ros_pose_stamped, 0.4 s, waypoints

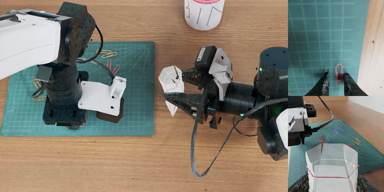R 368 -16 70, 32 93 -19, 94 -33 -2, 48. L 324 172 16, -5 2 -100, -100 -1 5, 18. Camera -22 7 715, 50 5 -87, 4 -100 -3
right_pose: {position: {x: 0.3680, y: -0.0155, z: 0.0699}, orientation: {x: -0.632, y: -0.440, z: -0.514, w: 0.377}}
right_gripper: {position: 0.0482}
left_pose: {position: {x: 0.3240, y: 0.1720, z: 0.0161}, orientation: {x: 0.709, y: -0.704, z: -0.027, w: 0.011}}
left_gripper: {position: 0.0178}

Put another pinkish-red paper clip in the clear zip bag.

right_pose: {position: {x: 0.3680, y: -0.0155, z: 0.0698}, orientation: {x: -0.632, y: -0.440, z: -0.514, w: 0.377}}
right_gripper: {position: 0.0428}
left_pose: {position: {x: 0.3221, y: 0.1725, z: 0.0193}, orientation: {x: 0.713, y: -0.701, z: -0.028, w: 0.009}}
left_gripper: {position: 0.0066}
